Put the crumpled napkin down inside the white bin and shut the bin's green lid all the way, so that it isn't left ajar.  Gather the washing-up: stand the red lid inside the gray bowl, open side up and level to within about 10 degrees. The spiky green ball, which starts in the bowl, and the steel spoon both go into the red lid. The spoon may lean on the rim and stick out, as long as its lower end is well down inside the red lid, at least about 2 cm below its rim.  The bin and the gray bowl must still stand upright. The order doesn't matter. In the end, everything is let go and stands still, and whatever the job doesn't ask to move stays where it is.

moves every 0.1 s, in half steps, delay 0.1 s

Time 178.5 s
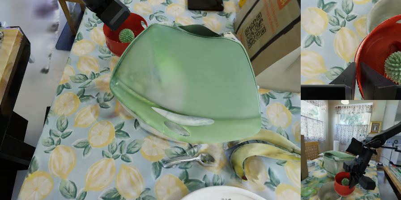C563 R478595365531591526565499424003

R530494525
R513496513
R505496503
hold
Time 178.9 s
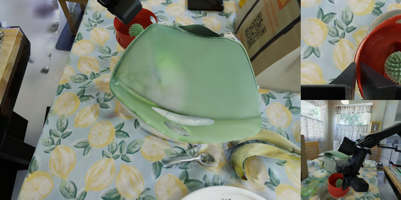C563 R483595368531592526566499425003

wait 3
R521502501502498501498
R541508501503500502498
R552512498
R549520499502498501498
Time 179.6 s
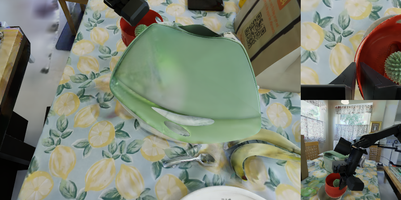C563 R488596368530591527566500425003

R539524500
R528528500
R520534498
R513538501
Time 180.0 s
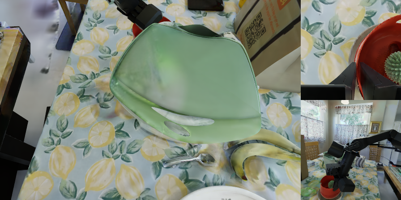C563 R495601368530591528567501425003

R505542499
R500544500
R499534502
R500528500
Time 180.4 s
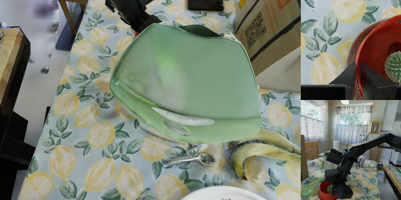C563 R496609368530591528567501425003

R499514502500500500514
R500504500500500500514
R500500500500500500513
hold
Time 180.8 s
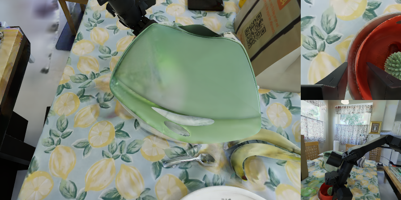C563 R496612368530591528567501425016

hold
hold
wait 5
R498480499
R497460498
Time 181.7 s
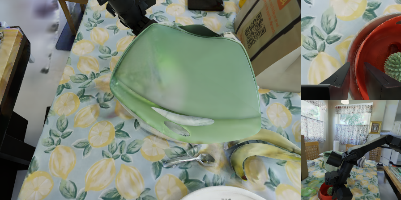C563 R496612368529591528567501425015

R490442494501508498500
R480438490499516497500
R462448478504540498500
R453452462509560496500
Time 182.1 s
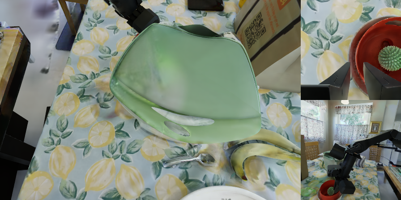C563 R492600366534591524557501418015

R448464434519576500496
R445472412527584502500
R450484391534584506500
R457490384537580508500
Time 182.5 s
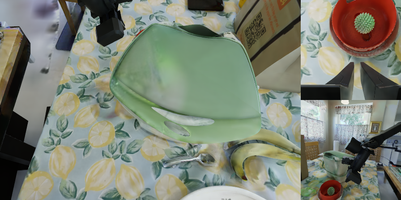C563 R482594352544588517511513402009

R466496377539576509500
R470498378542572508500
R476500376543568509500
R480500374543568509500
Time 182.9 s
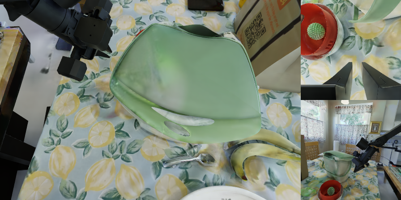C563 R475594327547587516459537417010

R488504375545566510500
R497506375546566509500
R519510378547566507500
R532518384546566509500
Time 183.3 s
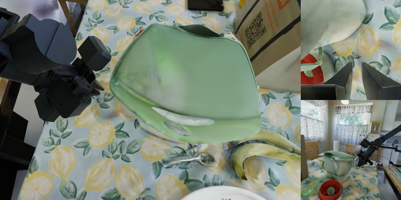C563 R474595302550584519426553459010

R556522398542562508500
R570524409539560509500
R592528424534556509496
R604532434529554510500
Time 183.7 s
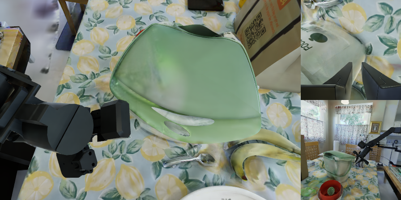C563 R488601280554582520416552516006

R606532451522544511496
R598530460517538510500
R583524470511530509500
R567522477508524507500
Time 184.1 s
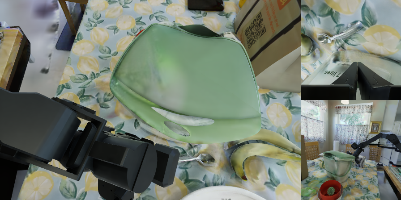C563 R507607272553584515421542545000

R548514486504516505500
R531512491504512505500
R516506496502506501500
R507500497
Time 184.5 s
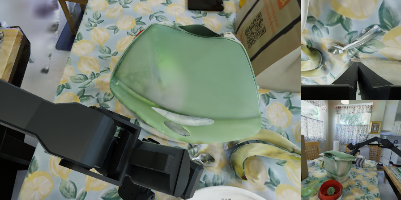C563 R514610270551585512424538553000

hold
hold
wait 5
R509516505502500501500
R518532508503502502500
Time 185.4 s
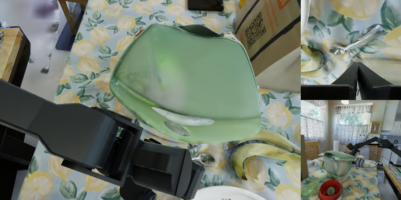C563 R514610270552585512425539553000

R525552517504502505500
R530560516504504505500
R523556512
R512552507503504502500
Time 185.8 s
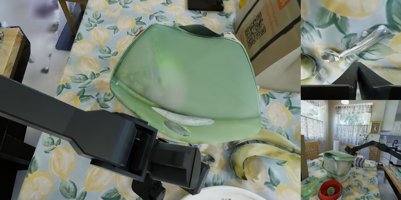C563 R520622273550586513424535555000

R505536503
R503526499
R479512497
R455508497497500501500
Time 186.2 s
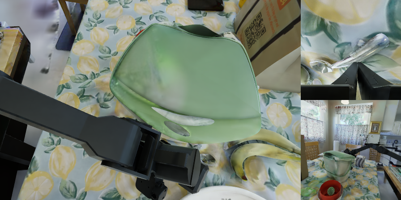C563 R520626273550585514425535556000

R438510495
R433512495496500502500
R429512495
R429510495498502503500
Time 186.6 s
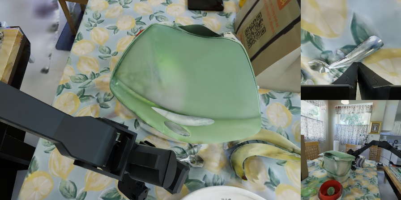C563 R509626272551585512425537555000

R430512496497502505500
R432510497
R445510498496500502500
R458506496
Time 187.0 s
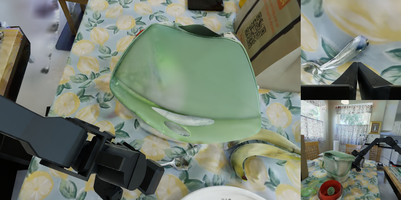C563 R496628271549586510425536555000

R485480498502504501520
R498462499506508501520
R511454497522532506524
R517456494539554509505
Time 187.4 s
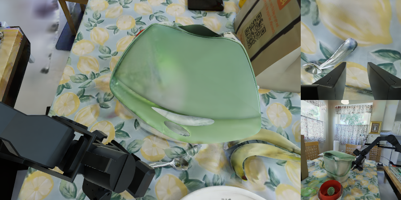C563 R493624271548587509427534560024

R519466495542560511506
R518476497538554511500
R515484495527540509500
R509490496522530506500
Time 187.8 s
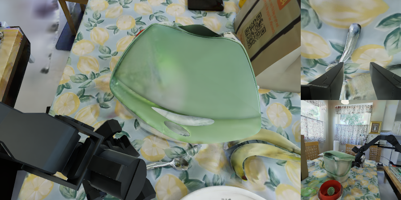C563 R497617269546588514458508591029

R504498498511516504500
R500500500503504502500
hold
hold
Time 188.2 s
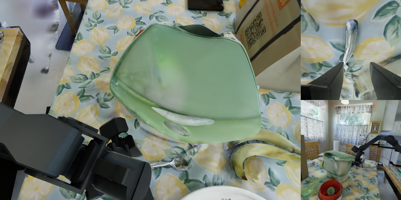C563 R498617269546588515464503593029

hold
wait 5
R513518498502508501500
R525536494505518503500
R524546495504518505500
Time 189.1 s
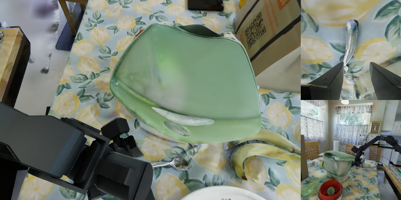C563 R500620269546588514468502595029

R518548497502512504500
R510540499
R504530500
R503514499500502500471
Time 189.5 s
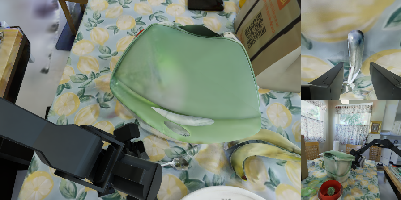C563 R502628268545589512473500596029

R500506500500500500471
R502498501500500500485
R500500500500500500493
R500500500500500500493
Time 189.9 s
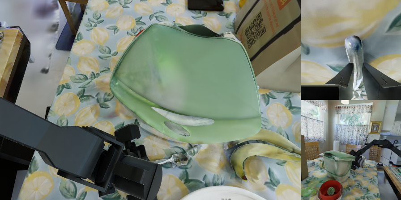C563 R502629268545589512474500597008

R500500500500500500493
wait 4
R492480502497496498493
R482462503494492499493
R468444499485486498493
R459438499478482498493
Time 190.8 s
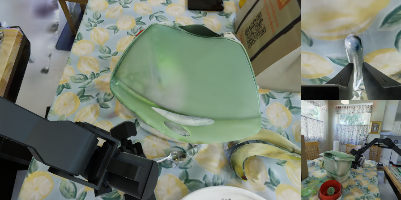C563 R499622269545589511469505595008

R439436494462468501493
R422434491451456504493
R412440499445440507493
R412446508443430510493
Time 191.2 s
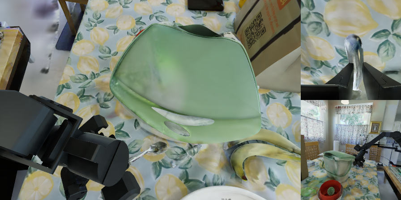C563 R487611268543590498447527581008

R426454526447424508493
R442458542455422506494
R458460566461418500493
R471458585460410497493
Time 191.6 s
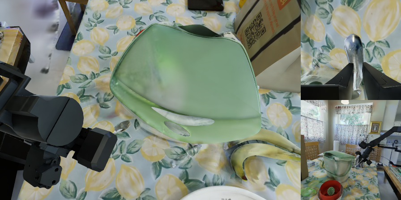C563 R472600276543590491413544522008

R482462601459408494493
R491462609458412492493
R500468614458414492494
R506470615458416489493
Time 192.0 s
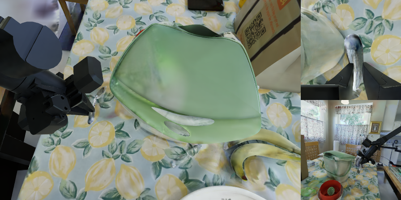C563 R470593295551586496420546462008

R513472615457416486494
R520472614458416484493
R535472605460420485493
R544474598463424485493
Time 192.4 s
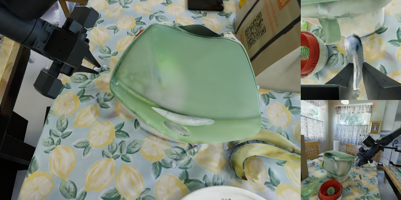C563 R475587320559580506469530410008

R550476583467432485493
R552482573470436487494
R550486557477448488494
R541490548481456489494
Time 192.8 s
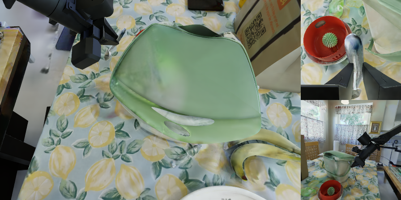C563 R485583335561577517514511402008

R530490532486470492493
R521494524491480495494
R510498511497490498493
R503500502
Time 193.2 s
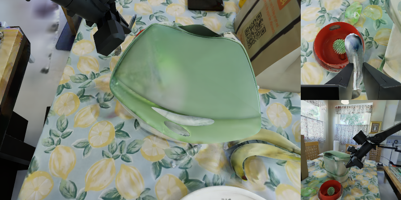C563 R489582340561576522529504405008

hold
hold
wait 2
R510500522488494497493
R521498543474488494494
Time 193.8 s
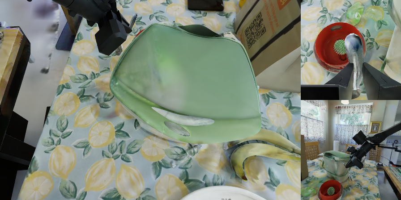C563 R490582341561576522531502405008

R529498568460480493494
R537500578456476492494
R540506582456474492494
R540512582457474493493
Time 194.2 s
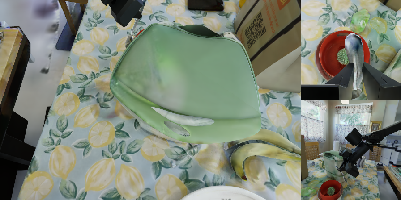C563 R497582357563577509545474415008

R536524577461478495494
R532532572465480496494
R520546552476486497494
R514550536485492498494
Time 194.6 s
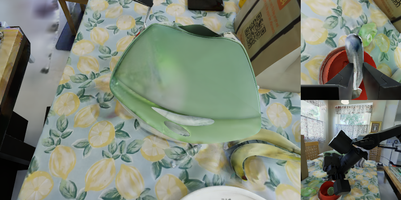C563 R503589371564577501556454431008

R506554517494496499494
R502554504
R499546497
R498536496
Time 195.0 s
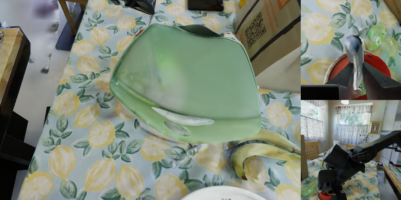C563 R504599373565576500556452433008

R498520496499500502522
R498510499499500502522
R498502499500500500519
hold
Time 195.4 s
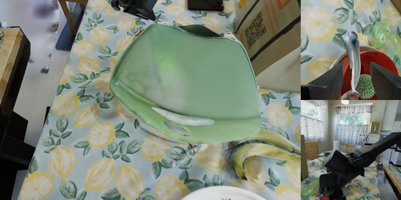C563 R504602372564577499557452433030

hold
hold
hold
hold
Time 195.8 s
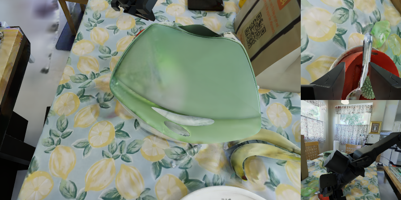C563 R504602372564577499557452433027

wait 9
R490480501500500500507
R475462499499500502507
R455442494508502502508
R441438486516502505500
R433452472529502510505
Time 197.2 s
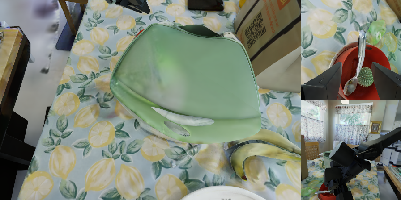C563 R497593371564577501557454432036

R431462464540502515500
R441478463537504515500
R451484469533504515500
R466488480524504510500
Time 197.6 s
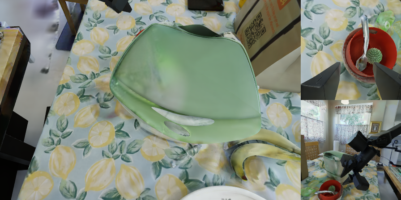C563 R484586363556581520558479421037

R476492486516502507500
R487496495507502504500
R496498500
hold
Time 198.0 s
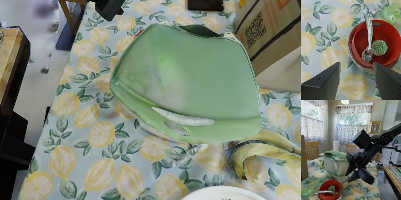C563 R481585361553581525557488419037

hold
hold
hold
hold
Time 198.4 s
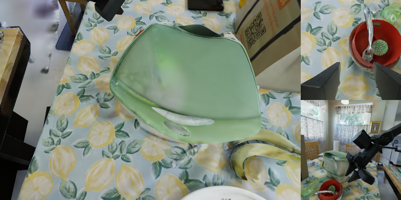C563 R481585361553581525557488419037

hold
hold
hold
hold
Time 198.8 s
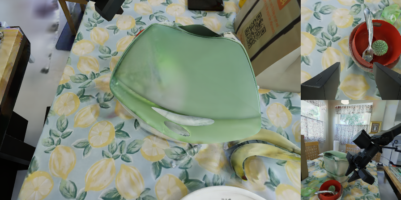C563 R481585362553581525557488419037

hold
hold
hold
hold
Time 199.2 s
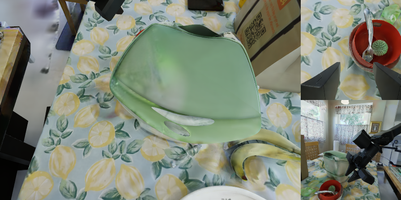C563 R481585362553581525557488419037

done
